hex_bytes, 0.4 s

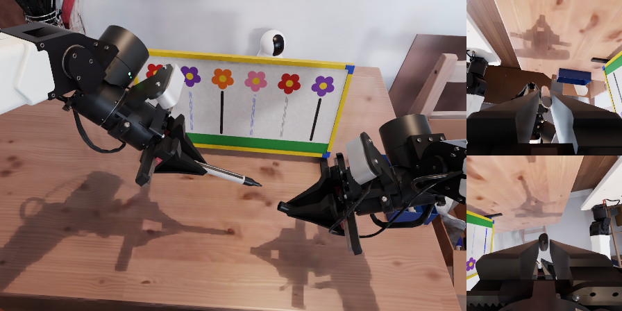R 103 423 258, -88 47 5, -14 -16 -98, 14. L -41 378 299, 73 67 -11, 3 12 99, 12. Camera 586, 2 76 65, 100 -3 0

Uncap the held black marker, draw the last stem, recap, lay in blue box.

7C1801841800800800FFF81A79F8198E2861856FFF
